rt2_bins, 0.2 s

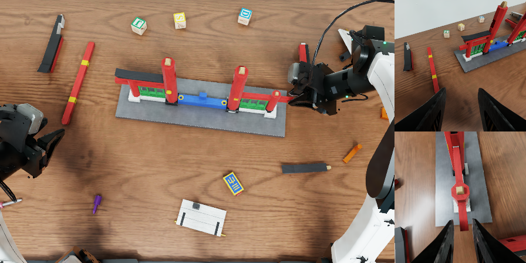R 394 -197 104, 8 65 -75, 99 -14 -2, 25. L 278 319 194, 72 -45 -52, -52 -85 1, 44. Camera 31 37 885, 33 -1 -94, 1 -100 1

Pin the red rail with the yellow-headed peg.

0 125 121 135 131 126 119 183 122 141 111 131 134 138 133
